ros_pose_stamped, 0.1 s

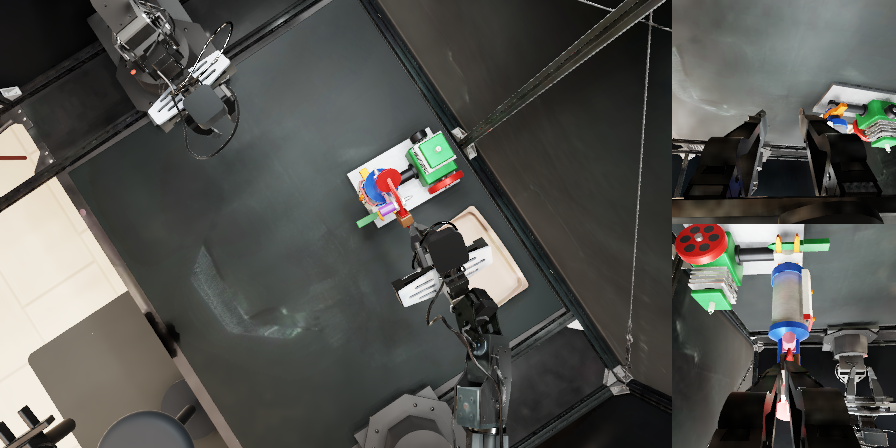R 207 -83 260, 9 77 -63, -99 11 -1, 0. L 39 246 200, 10 -58 -81, 98 18 -1, 27. Camera 92 -31 1059, 2 3 -100, 84 -55 0
right_pose: {position: {x: 0.2071, y: -0.0831, z: 0.2599}, orientation: {x: -0.603, y: 0.673, z: 0.282, w: 0.322}}
right_gripper: {position: 0.0000}
left_pose: {position: {x: 0.0394, y: 0.2455, z: 0.1996}, orientation: {x: 0.610, y: 0.731, z: -0.199, w: 0.234}}
left_gripper: {position: 0.0269}

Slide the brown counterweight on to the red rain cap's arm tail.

right_pose: {position: {x: 0.2026, y: -0.0810, z: 0.2487}, orientation: {x: -0.609, y: 0.671, z: 0.283, w: 0.315}}
left_pose: {position: {x: 0.0393, y: 0.2455, z: 0.1996}, orientation: {x: 0.610, y: 0.731, z: -0.199, w: 0.233}}
left_gripper: {position: 0.0280}
